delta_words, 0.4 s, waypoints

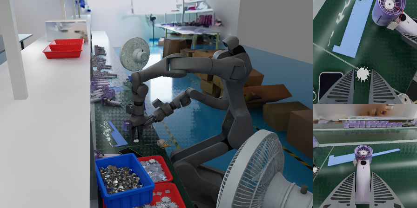R -104 765 1675, -84 54 -8, -10 0 100, 42. L -123 772 1499, -9 99 11, 76 -1 65, 43. Base. Camera 816, 0 34 94, 100 0 0

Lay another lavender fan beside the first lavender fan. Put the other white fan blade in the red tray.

R left 2 up 20 away 1 tipaway 0 close 6 L left 1 up 15 tipaway 0 close 6 B500500500
